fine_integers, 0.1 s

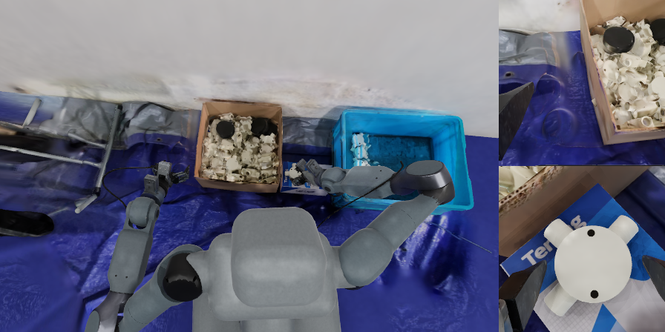R 411 -172 150, 36 35 -87, 71 -71 1, 80. L 413 334 361, 76 -21 -61, -25 -97 2, 101. Camera 19 40 1552, 30 0 -96, -4 -100 -1
41079,-17224,14981,-26416,-11006,-7146,8017,41290,33352,36124,26887,-3231,13134,10139

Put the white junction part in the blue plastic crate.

41195,-17089,14888,-26410,-11023,-7148,8108,41290,33352,36123,26887,-3231,13134,10140
